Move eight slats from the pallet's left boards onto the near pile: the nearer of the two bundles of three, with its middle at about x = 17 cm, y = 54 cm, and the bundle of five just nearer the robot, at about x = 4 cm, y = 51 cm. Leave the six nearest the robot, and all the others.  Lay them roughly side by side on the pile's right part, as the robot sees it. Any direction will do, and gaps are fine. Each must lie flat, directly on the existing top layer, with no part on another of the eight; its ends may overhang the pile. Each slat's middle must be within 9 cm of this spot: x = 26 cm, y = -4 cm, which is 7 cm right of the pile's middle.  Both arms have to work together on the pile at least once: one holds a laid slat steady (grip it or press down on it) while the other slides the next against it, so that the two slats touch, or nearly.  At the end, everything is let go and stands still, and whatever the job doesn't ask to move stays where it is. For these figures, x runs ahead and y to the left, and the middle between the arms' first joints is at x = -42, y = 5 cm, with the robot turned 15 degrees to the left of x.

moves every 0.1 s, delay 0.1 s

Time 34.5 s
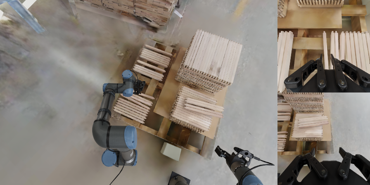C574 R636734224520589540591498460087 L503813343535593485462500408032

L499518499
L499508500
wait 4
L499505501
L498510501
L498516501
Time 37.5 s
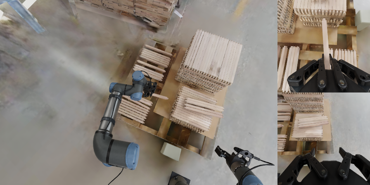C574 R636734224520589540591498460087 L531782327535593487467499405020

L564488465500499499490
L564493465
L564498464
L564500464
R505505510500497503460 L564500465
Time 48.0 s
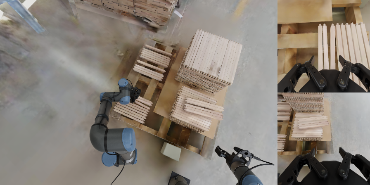C574 R636734224520589540591497460087 L496822329534593484457500410087

L500518500
L501517500
L501515501
L501509501499500500460
L502504501499500500460
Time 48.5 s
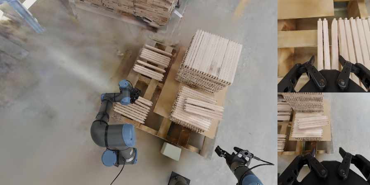C574 R636734224520589540591497460087 L496829329534593484457500410087

L502500500500500500460
L502499500500500500460
L501499500500500500460
L501499499500500500460
L501500500500500500460
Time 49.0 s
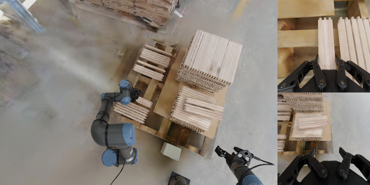C574 R636734224520589540591497460087 L496829329534593483457500410058

hold
hold
hold
hold
L501487500
L500475500
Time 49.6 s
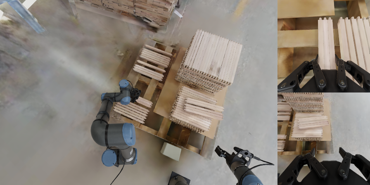C574 R636734224520589540591497460087 L496829329534592483457499410058

L507455497
L514444493501499500490
L526436488501497500490
L532436485501496500490
L539439482500496500490
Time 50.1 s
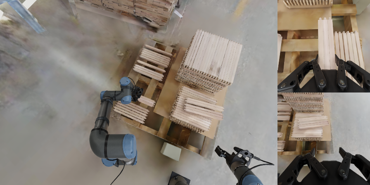C574 R636734224520589540591497460087 L504805325534593484460499409058

L540441481500496500490
L548450477500496500490
L553457475501496500490
L561470471500497500490
L563478471500497499490
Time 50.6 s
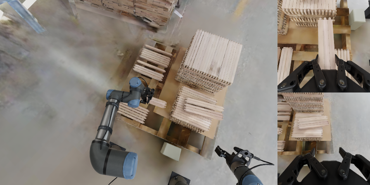C574 R636734224520589540591497460087 L526783315535593486465499406058

L566489469
L566494470
L567498469501499500490
L567499470
L567500469500498500490
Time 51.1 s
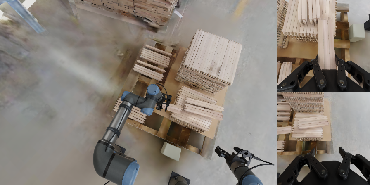C574 R636734224520589540591497460087 L557780301536593487467500405058

L567500470
L567500469500498500490
L567500470
L567500470500498500490
L567500471
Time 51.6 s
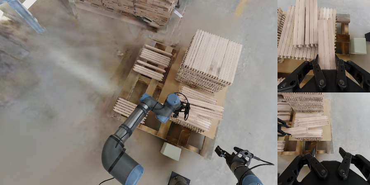C574 R636734224520589540591497460087 L587781287536593488470499405058

L568501473
L569501475
L570503478
L570503479
L560511483
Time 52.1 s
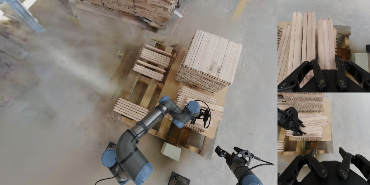C574 R636734224520589540591497460087 L619781276536593488470499404058

L550517485
L528522492
L513522496
L501515500500499500514
L500508500500499500507
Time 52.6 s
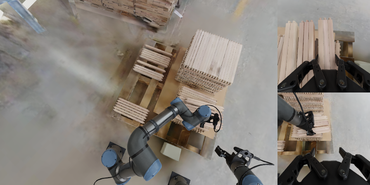C574 R636734224520589540591497460087 L632790272536593488471499404058

L500501500500500500507
hold
hold
hold
hold
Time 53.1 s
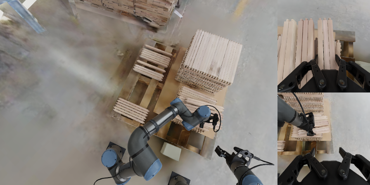C574 R636734224520589540591497460087 L632790272536593488471499404065

L501497500509498498500
L501493500518497495500
L500489497526497492500
L499488497527499492500
L499494497523500493500
L499499499517500495500
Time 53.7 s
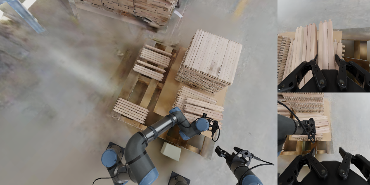C574 R636734224520589540591497460087 L632787272545587521475535410065

L501501506509500497500
L503499512504500499500
L505499517
L505500519
L505500518
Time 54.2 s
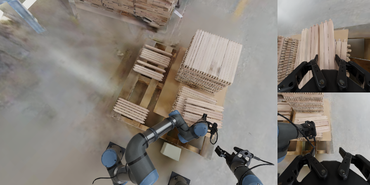C574 R636734224520589540591497460087 L633787277547584528476542413065

L504500518
L503500514
L502500511
L501500506
L500500503
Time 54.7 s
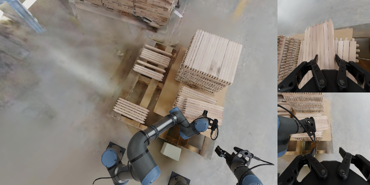C574 R636734224520589540591497460087 L635787282547584527476542413065

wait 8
L499491498
L498481494
L490463493496500501522
L483452493492500502522
L471450496486500504522
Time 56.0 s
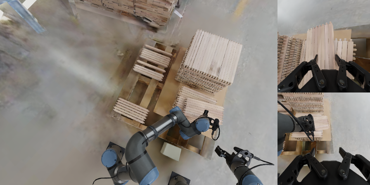C574 R636734224520589540591497460087 L631777281545586524475538411077

L464456497482500504510
L467467497484500504500
L476475498488500503500
L489487498495500501500
L496493499
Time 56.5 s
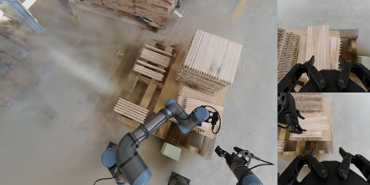C574 R636734224520589540591497460087 L619764280540592505474517405087

L500498498
L500498498
L500498498
L501498498
L501498498
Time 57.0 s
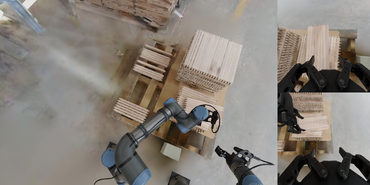C574 R636734224520589540591497460087 L619764280541591506474517405087

L501498499
L501499499
L500499499
L500499498
hold
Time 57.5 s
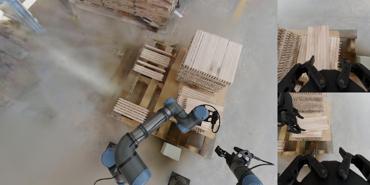C574 R636734224520589540591497460087 L619764280541591506474517405087

hold
hold
hold
hold
hold
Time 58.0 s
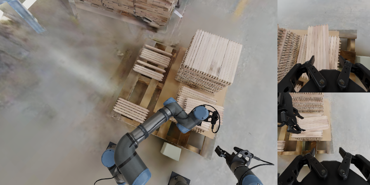C574 R636734224520589540591497460087 L619763280541591506474517405087

hold
hold
hold
hold
hold
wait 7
done
